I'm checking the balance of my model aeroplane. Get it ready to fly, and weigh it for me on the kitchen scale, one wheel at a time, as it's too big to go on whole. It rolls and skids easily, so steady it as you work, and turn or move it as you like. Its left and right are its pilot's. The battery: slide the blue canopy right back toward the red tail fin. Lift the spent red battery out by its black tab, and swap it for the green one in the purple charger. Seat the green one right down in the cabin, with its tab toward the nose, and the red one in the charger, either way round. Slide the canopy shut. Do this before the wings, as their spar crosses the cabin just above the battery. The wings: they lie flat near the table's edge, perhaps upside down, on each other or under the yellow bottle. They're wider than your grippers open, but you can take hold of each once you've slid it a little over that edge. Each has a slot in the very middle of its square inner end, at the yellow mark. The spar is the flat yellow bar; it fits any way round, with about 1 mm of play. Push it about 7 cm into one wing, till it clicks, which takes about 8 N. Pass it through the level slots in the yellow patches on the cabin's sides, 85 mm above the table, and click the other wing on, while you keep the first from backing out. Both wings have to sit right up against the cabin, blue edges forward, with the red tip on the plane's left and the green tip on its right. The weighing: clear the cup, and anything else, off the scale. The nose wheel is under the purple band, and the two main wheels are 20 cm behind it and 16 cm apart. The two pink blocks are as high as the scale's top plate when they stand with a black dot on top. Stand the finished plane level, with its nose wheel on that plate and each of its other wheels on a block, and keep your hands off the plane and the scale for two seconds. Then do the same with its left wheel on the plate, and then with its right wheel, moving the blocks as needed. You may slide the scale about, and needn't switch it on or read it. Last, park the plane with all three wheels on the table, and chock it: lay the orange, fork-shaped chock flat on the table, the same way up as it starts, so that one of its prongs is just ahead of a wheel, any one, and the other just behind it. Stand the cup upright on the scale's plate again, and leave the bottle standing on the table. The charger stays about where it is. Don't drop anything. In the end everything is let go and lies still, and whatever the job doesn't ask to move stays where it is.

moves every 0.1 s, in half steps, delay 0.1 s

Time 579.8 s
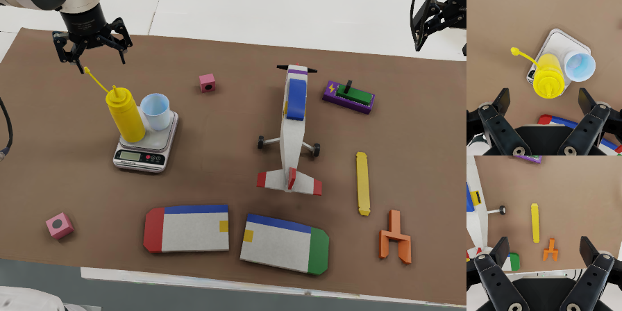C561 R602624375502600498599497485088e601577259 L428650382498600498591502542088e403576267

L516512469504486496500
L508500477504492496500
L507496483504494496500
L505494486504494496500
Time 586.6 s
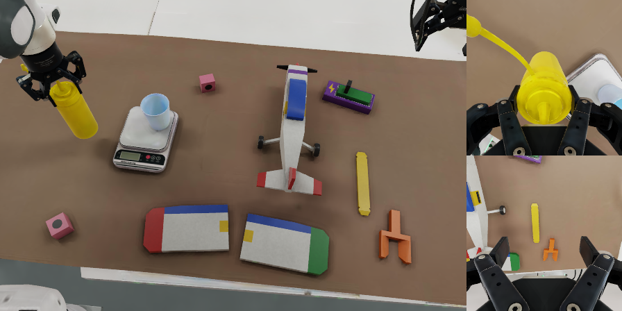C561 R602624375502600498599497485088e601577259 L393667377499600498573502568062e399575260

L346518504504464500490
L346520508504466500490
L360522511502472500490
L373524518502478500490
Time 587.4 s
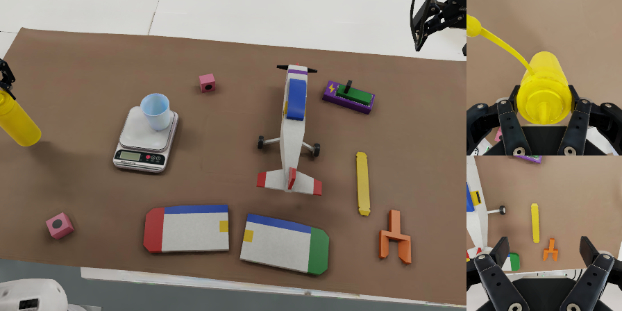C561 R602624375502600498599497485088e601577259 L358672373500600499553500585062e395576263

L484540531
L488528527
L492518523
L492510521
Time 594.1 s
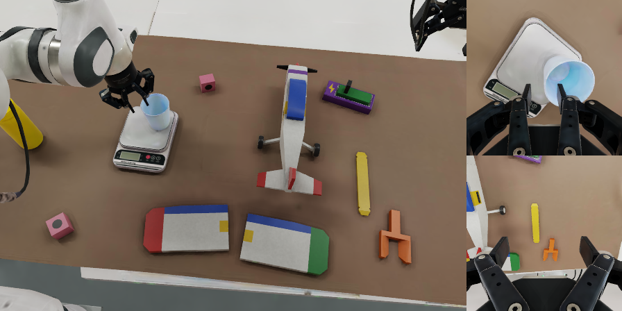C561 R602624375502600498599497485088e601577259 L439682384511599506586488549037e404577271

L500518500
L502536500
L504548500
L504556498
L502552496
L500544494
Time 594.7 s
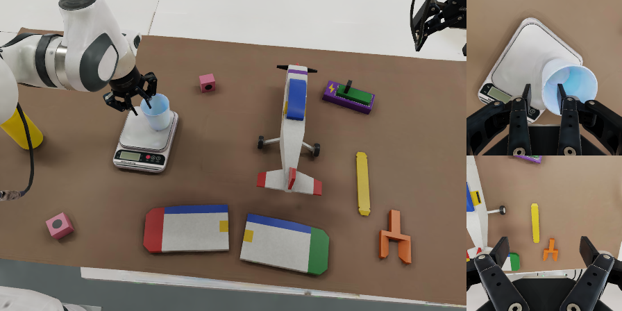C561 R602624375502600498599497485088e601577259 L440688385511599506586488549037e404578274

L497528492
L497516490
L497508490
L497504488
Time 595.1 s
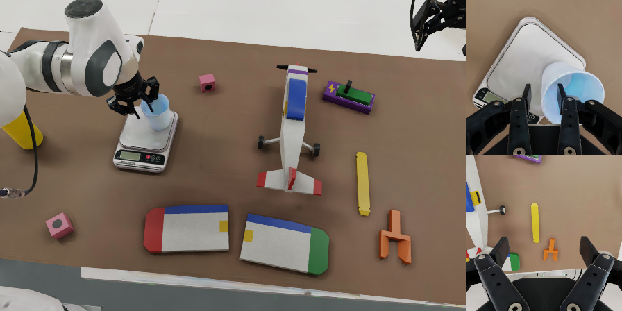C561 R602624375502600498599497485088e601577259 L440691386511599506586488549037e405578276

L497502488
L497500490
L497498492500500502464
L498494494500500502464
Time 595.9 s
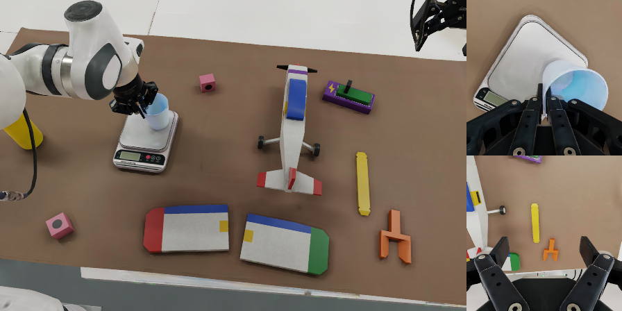C561 R602624375502600498599497485088e601577259 L440692384511599506586488549006e405578275

L500500498498500502495
hold
hold
hold
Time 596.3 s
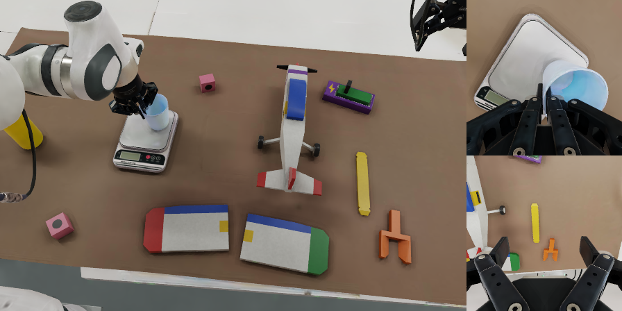C561 R602624375502600498599497485088e601577259 L440691384511599506586488549006e405578275

hold
L498500504
L498498504
L498498506
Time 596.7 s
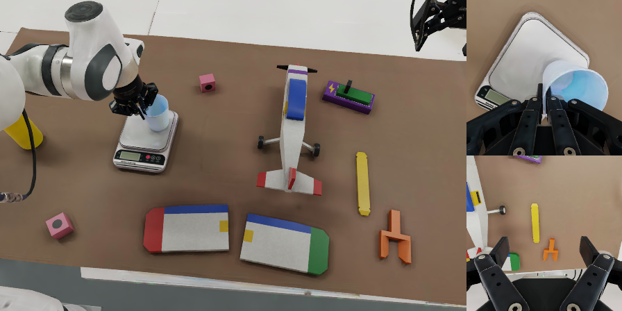C561 R602624375502600498599497485088e601577259 L440692383510599505587488548006e405578275

L498498506
L500498506
L500498506
L500500504
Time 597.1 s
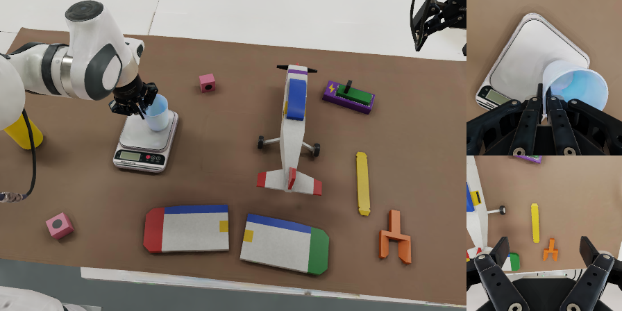C561 R602624375502600498599497485088e601577259 L440691384510599506587489549006e405578275

hold
L500504502
L500504502
L502504502
L502504502
L502504502
L500504502
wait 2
L500476502
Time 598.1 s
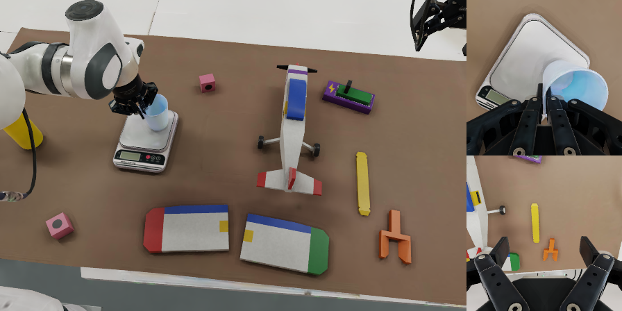C561 R602624375502600498599497485088e601577259 L440692384510599505586489549006e405578275

L502450502
L488442497502498500495
L471440490502496500495
L428456471502486500495
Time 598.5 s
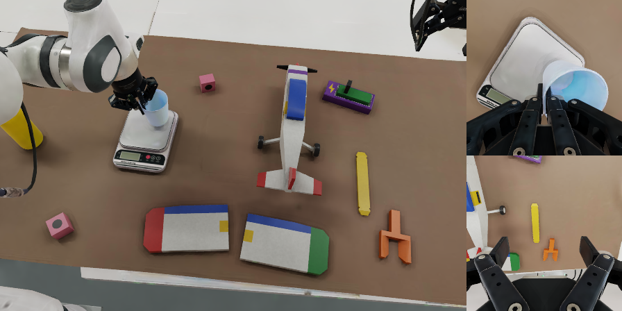C561 R602624375502600498599497485088e601577259 L439686386510599505586489550006e404578274

L390472458502476500495
L353488443502462500495
L334498431502454500495
L328508423502448500495
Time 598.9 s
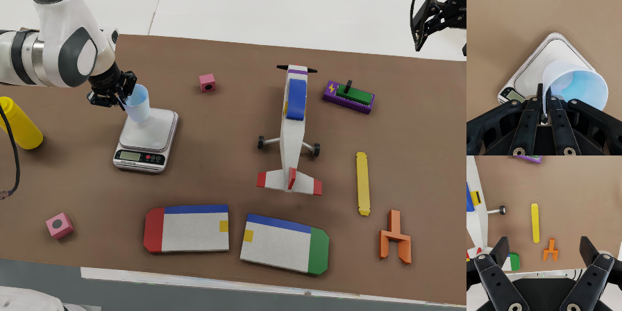C561 R602624375502600498599497485088e601577259 L422684383509599506578490562006e402577269

L332512423504446500495
L344522428506452500495
L356530433506458500495
L389540442506470502495
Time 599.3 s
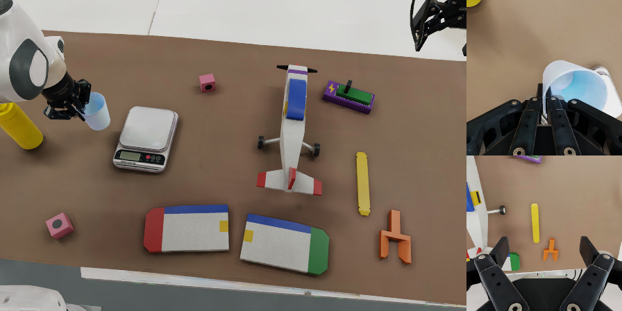C561 R602624375502600498599497485088e601577259 L397687376507599507559490580006e399576262

L418548452506480502495
L457550465506490502495
L482552473504496502495
L495536482
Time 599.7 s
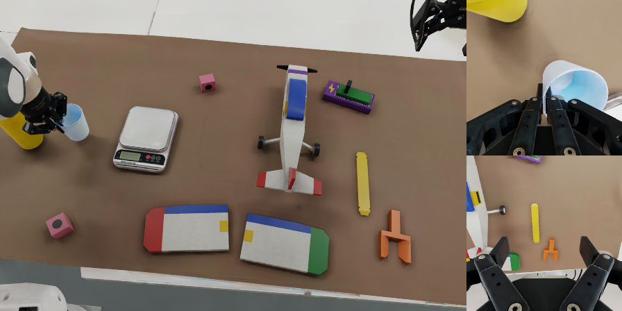C561 R602624375502600498599497485088e601577259 L387694371506599508552490585005e398575261

L497524488
L497512492
L497506492
L497512492
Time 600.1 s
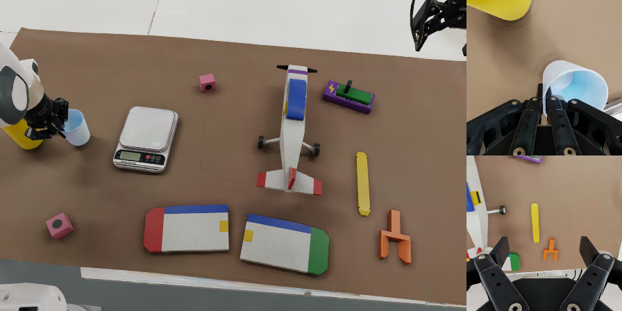C561 R602624375502600498599497485088e601577259 L387696371506599508552490585005e398576262

L497518492
L497522492
L498524494
L498518496
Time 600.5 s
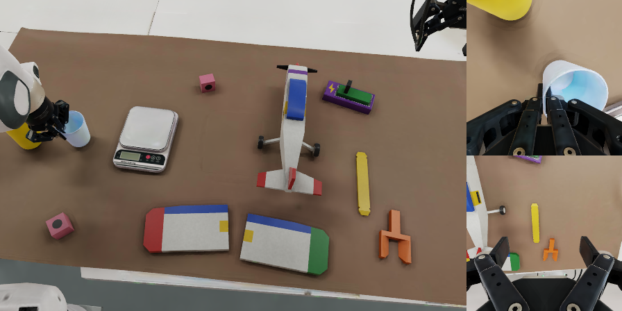C561 R602624375502600498599497485088e601577259 L386699370506599509552489585005e398576262

L500512496
L500506498
L500504498
hold
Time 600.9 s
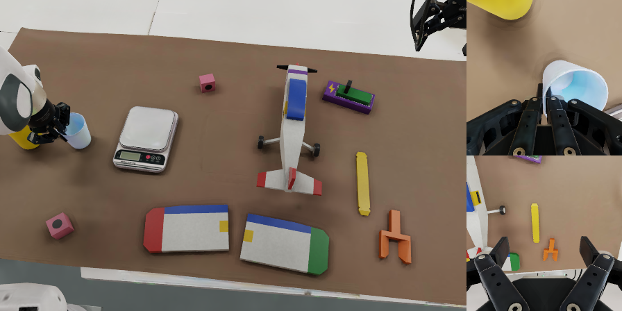C561 R602624375502600498599497485088e601577259 L386700370505599509552489585005e398576263

hold
L500502496502500498531
L500502496502502498531
L502500498502500498531
L504498498502500498518
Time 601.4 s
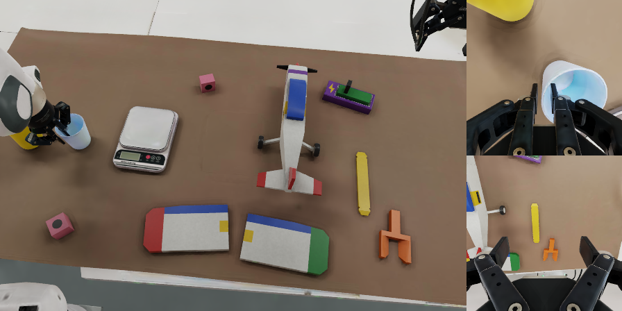C561 R602624375502600498599497485088e601577259 L386701370505599510552489585032e398576263

L506498500502500498505
L504498498
L502496498
L502496498
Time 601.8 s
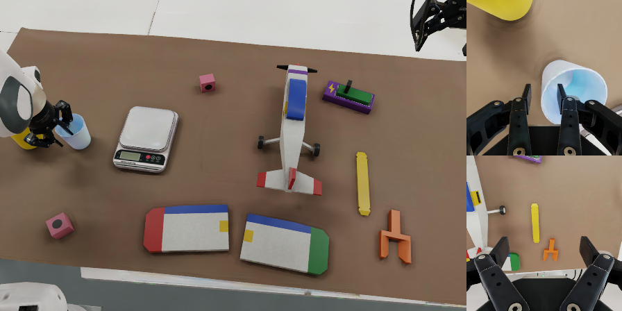C561 R602624375502600498599497485088e601577259 L386701370506599510552488584037e398576263

L500496498
L500496498
L500496498
L500496498
L500496498
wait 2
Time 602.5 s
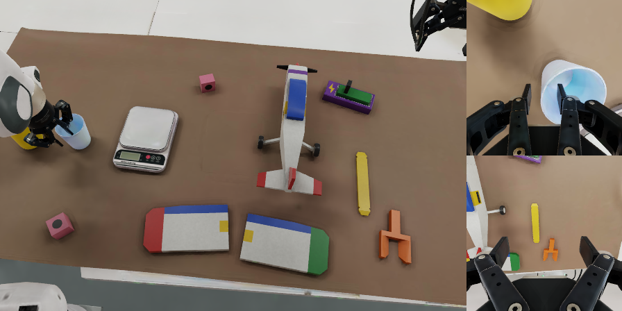C561 R602624375502600498599497485088e601577259 L386700370506599511552488584037e398576262

hold
hold
hold
hold
R479520508500500500484 L498474498
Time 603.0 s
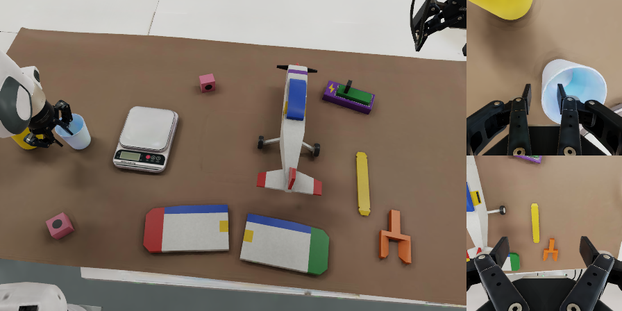C561 R602624375502600498599497485088e600577260 L386700370506599511552488584037e398576261

R459542515500500500484 L498446494
R420582528502500500485 L499422492498510502500
R388614537 L501406492496520506500
R367636542502500502500 L511410491495544512500
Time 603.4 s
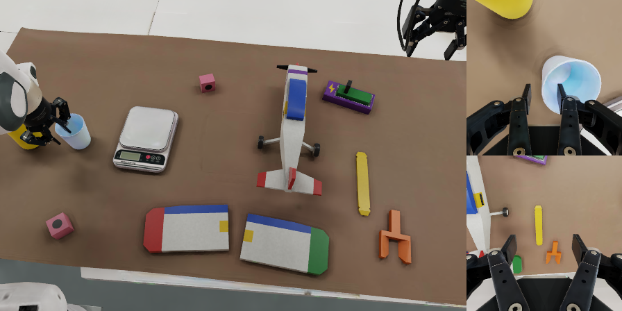C561 R594632379502600498599498486072e599578262 L387693368507599511555487583037e398575257

R361644543 L519422490496564520500
R365642543502502504500 L529440492494582527500
R369636542 L539452491494590531500
R387620539 L543460491492594531500
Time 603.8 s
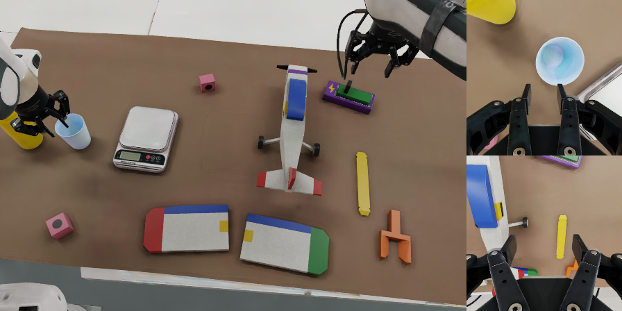C561 R573654385500600499599499486072e596580268 L391683366502600508582493558037e399575249

R398604536502502502500 L543462491492594533500
R426578528 L543464491494594533500
R448556524 L543466491495594535500
R494528521504504498500 L545468490495594535500
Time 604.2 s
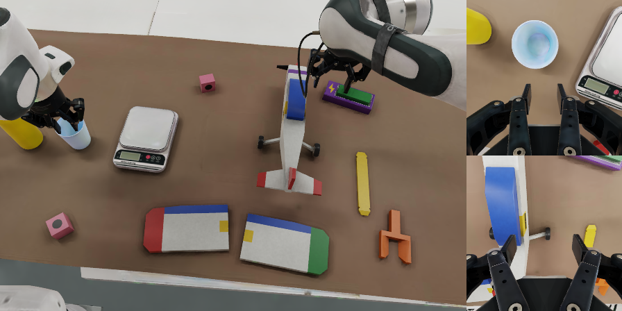C561 R559669389498600498599502486072e593584275 L399679364493599508599506513037e399576245

R530508520504506496500 L547470488497596534500
R572496525504516496500 L549472486497596534500
R605492530504522496500 L549474482497596536500
R613492529504524496500 L548476478499594536500
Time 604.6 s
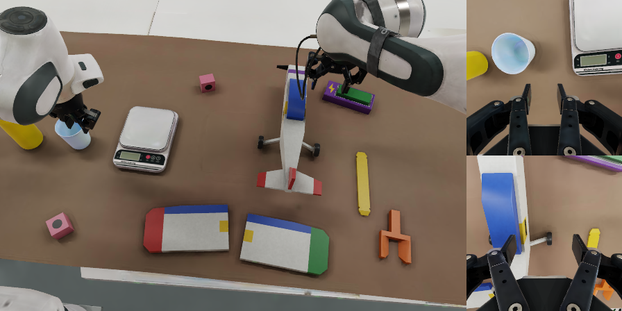C561 R564671391498600499598501482072e594585277 L408675362484598512591519464037e398576241

R606492526502522498500 L550476478499594538500
R580492520502516498500 L552478478501594538500
R555492516502512498500 L555478480501594538500
R529494510502506500500 L557478482503594538500
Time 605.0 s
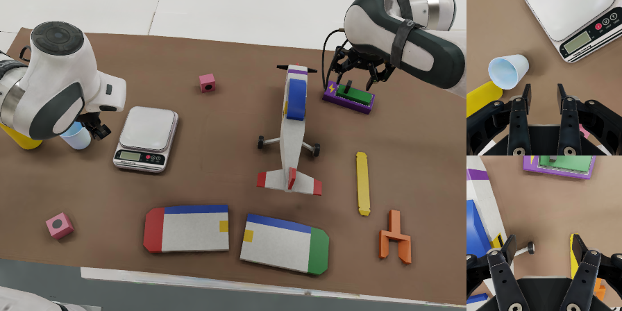C561 R579670395499600499596500472072e597585277 L417673359476595520560530426037e396577236

R513494507 L561478483505594538500
R504496506 L563478485507594540500
R502496504 L567478483509594539500
R502496504 L571478482511594539500
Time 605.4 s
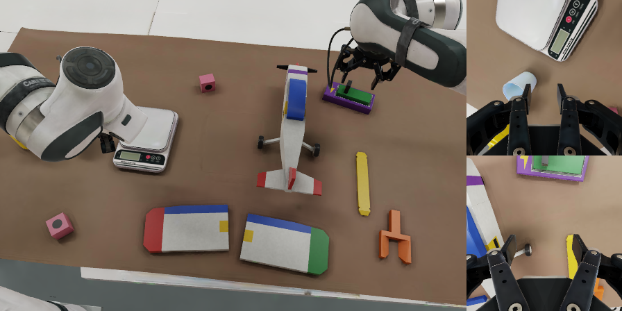C561 R580670395499600499596500472072e597585278 L427671356473591532514536408037e393579232

R502496504 L575478482511594541500
R502496504 L577478482513594541500
R502496504 L581478480515594541500
R502496502 L587478479515592543500
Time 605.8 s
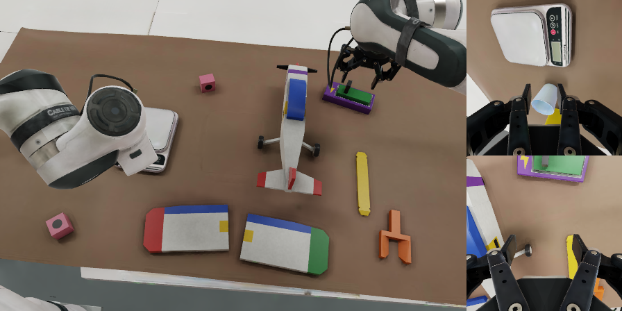C561 R581670395499600500596501472072e597585278 L439669352475584547463537415037e389580228

R500498502 L590478477517592543500
L596478475519590545500
L602478472521590544500
L612478469525590544500
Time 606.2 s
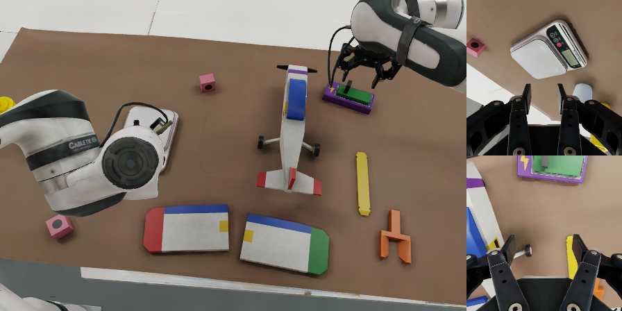C561 R581670395499600500596501471072e597585278 L452668348483577562423529443037e386581226

L622478467525590544500
L639480459529588544500
L653480454529588544500
L675486448527574536500
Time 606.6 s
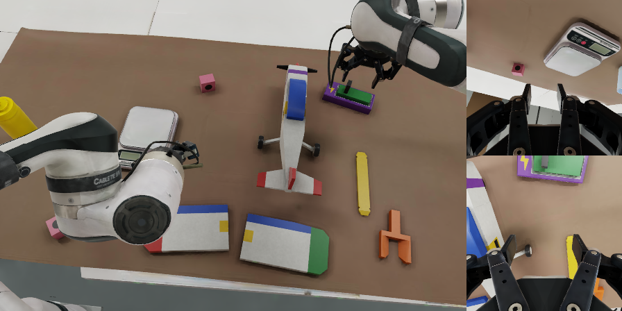C561 R581670395499600500596501471072e597585278 L470665343499565576402514486037e386582226

L690492445522562530500
L708498446514540521500
L723502449507524512500
L729510452502512504500
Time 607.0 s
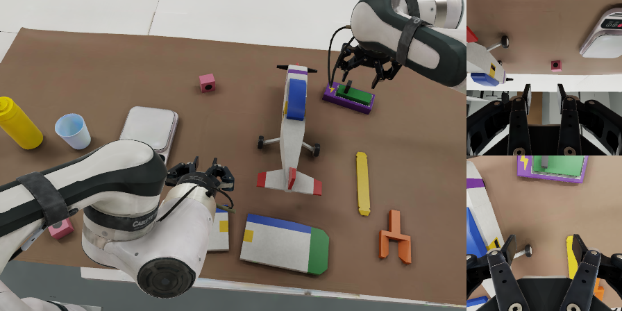C561 R581670395499600500596501471072e597585278 L493664332509558581401500512037e392580230

L731518454
L712526464
L692530471496500494500
L653534484495500492500
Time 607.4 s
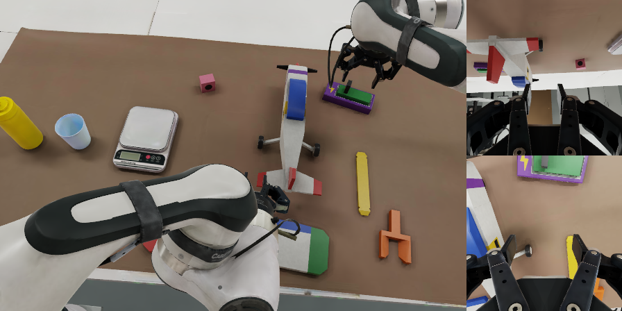C561 R581670395499600500596501471072e597585278 L518666324510557581401497515037e406577245

L624534492495498492500
L586524499497498492500
L560512503501498492500
L546500502503500490500
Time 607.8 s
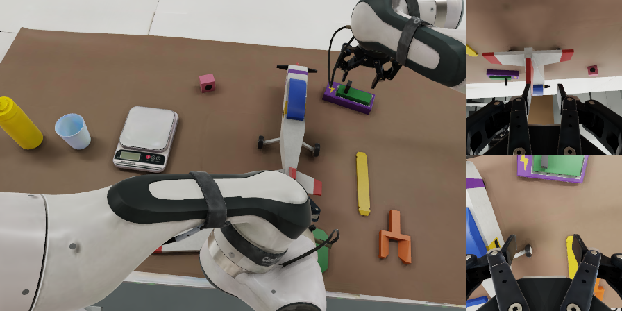C561 R581670395499600500596501471072e597585278 L529671322509560579401496514037e416577257

L538492501505500490500
L534490501505500490500
L534490501505500490500
L530496500503500492500
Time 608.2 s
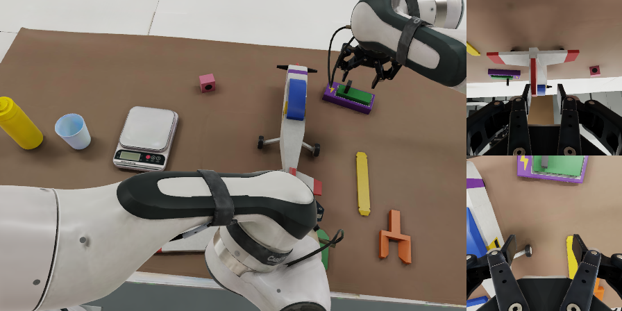C561 R581670395499600500596501471072e597585278 L531670323511559580401498514037e418578259

L522502500
L514508503
L506506504
L500502504
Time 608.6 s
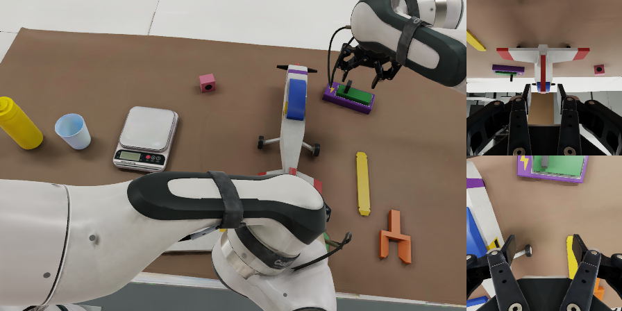C561 R581670395499600500596501471072e597585278 L534670322512558580401501514037e419578260

hold
L496496502
L494494500
L494494500
L494496500
L494496500
L494496500
L496496500
L496496498
R474502502 L497508516
R446506504500496500500 L501522534
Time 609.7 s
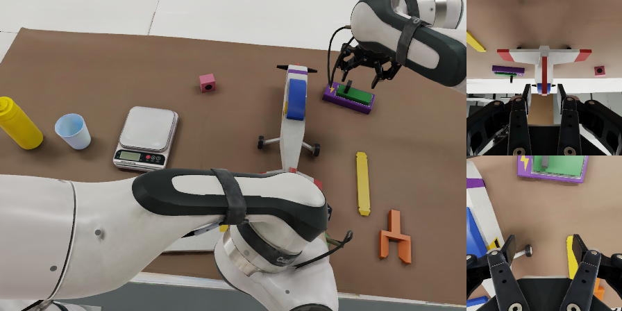C561 R580670396499600500596501471072e597585278 L534670323512558581401501514037e420578262

R396512506500488500500 L502534546
R358516511500482498500 L506546548
R349518514500478498500 L511554539494500500500
R355518517500478496500 L515554533492500501500
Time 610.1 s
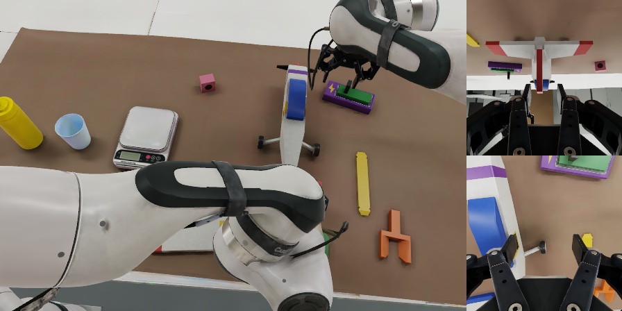C561 R561671396497600500597503478072e593587281 L533672330511556582401499514037e421579264

R391518518500484494500 L516542521492500499500
R421518518500488494500 L519530513492502499500
R459526517502494494500 L519520507494502496500
R487534515502496494500 L518516505494502496500
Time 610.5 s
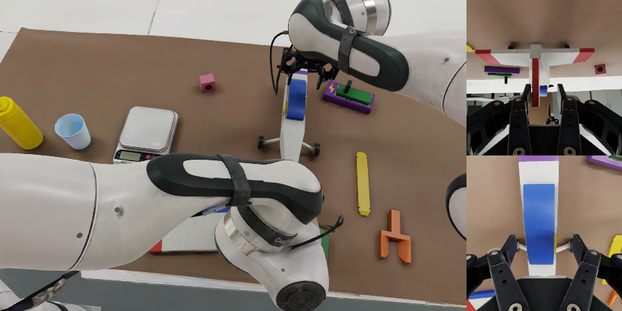C561 R543674397497600499599503485072e588591286 L533675332511557582401499514037e422580266

R507542512502498494500 L516516505494500496500
R513546511504498494500 L516516505
R513546511506498494500 L514516505496500498464
R515546507506498494500 L512514503496500498464
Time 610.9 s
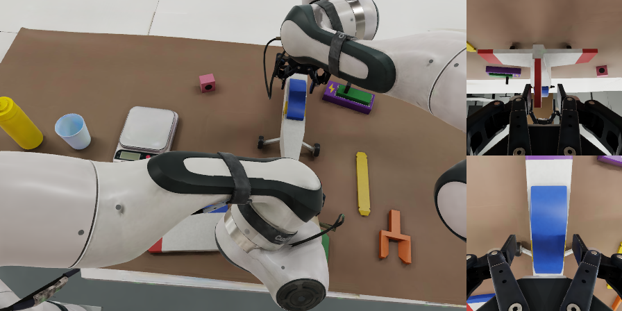C561 R543681398497600498599503485072e587593288 L534676332511558581401500514035e423580267

R514534503506498494500 L508510499498500500466
R514520501504498494500 L506504498498500500482
R516508499506498494500 L502500496500500500492
R516502501506498494500 L500502494500500502492
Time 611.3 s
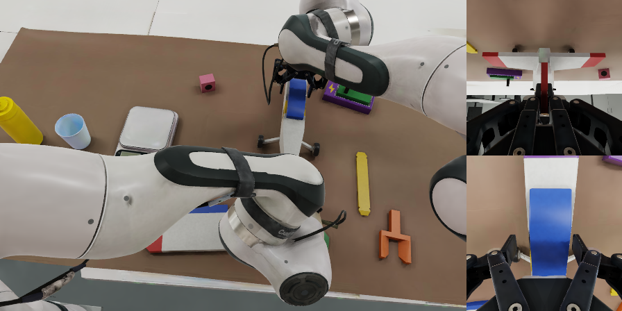C561 R542685398497600498599503485072e587594290 L535677333512559580401501514009e424581269

R516500501506498494500 L500502494500500502492
R516502499506498494500 L500502496
R512500497504498496460 L498500496
R510500493502500498460
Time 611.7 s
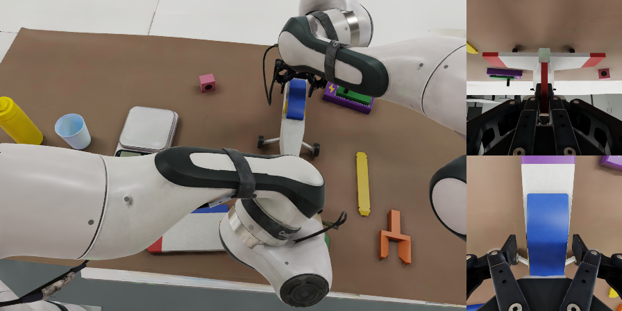C561 R544685399499600499599501485072e587594289 L535677333512558580401501514009e424581269

R505496492502500498460
R504494494500500498460
R502494494500500500460
R502494496500500500460
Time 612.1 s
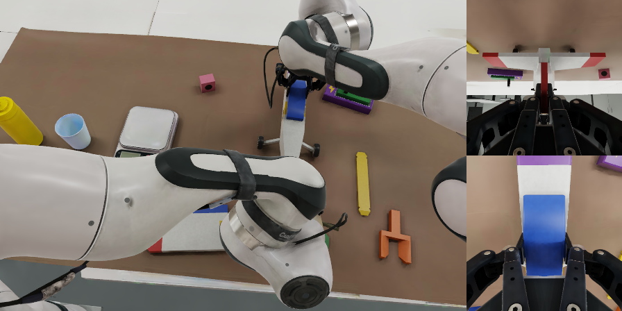C561 R544686398500600500599500486046e587594289 L535677332512558580401501514009e424581269

R502494498500500500460 L496500502
R502494498 L496500504
R500494498 L496500504
R500494498 L496500504
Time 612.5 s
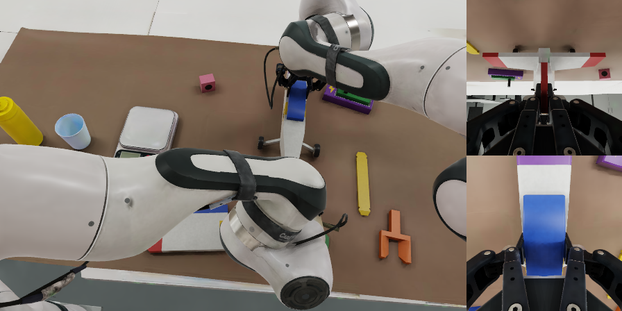C561 R544685398500600500599500485046e587593289 L535677332512558580401500514009e424581269

R500494498 L496500504
R500494500 L496500504
R500494500 L496500504
R500496500 L496500504
L496500502
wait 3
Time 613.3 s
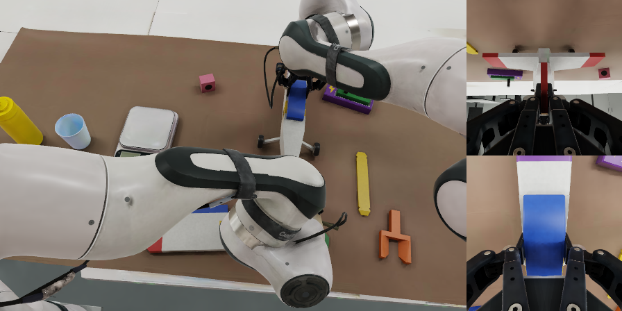C561 R544685398500600500599500485046e588592287 L535677333511558580401500514010e424581269

hold
R498500476
R494500452
R490500425
R489498405
R488498393
R487498387
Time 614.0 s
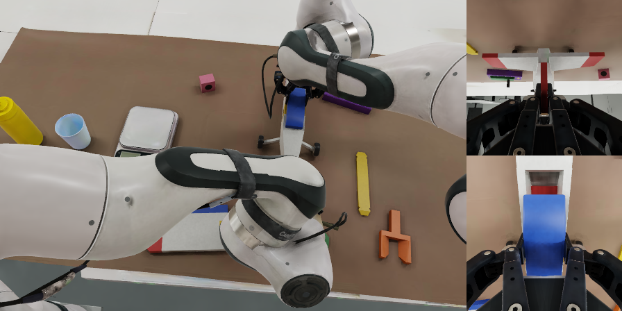C561 R542685388501600500599499486046e588588281 L535677332511559580401500514010e424581269

R487498387
R488498391
R489498407
R490498423
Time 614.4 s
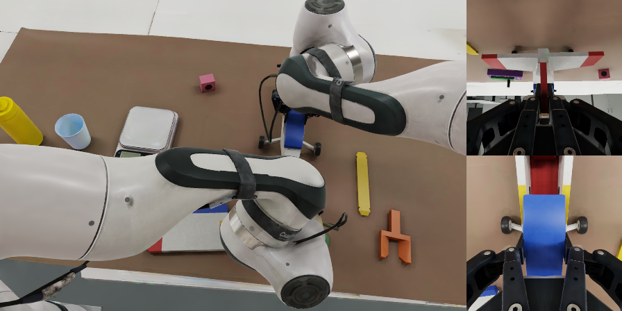C561 R541685373502600500599498486046e589582271 L535677332511559580401500514010e424581269

R491496440
R492496452
R493496460500500506490 L496500502
R493496464500500506490 L496500502
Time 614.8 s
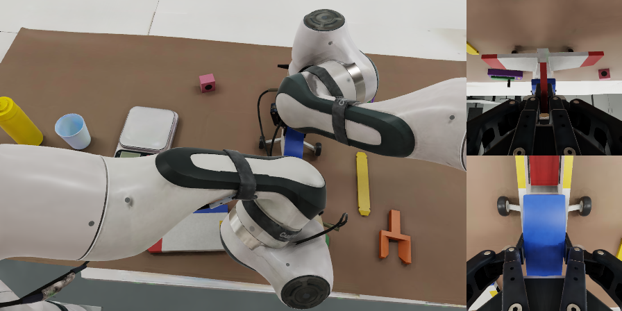C561 R540685365502600500599498486046e590579265 L535677332512559580401500514010e424581269

R496496476500500506490 L496500502
R494496478498500506490 L494500506
R492496481498500506490 L495500508
R493496483498500506490 L493500511
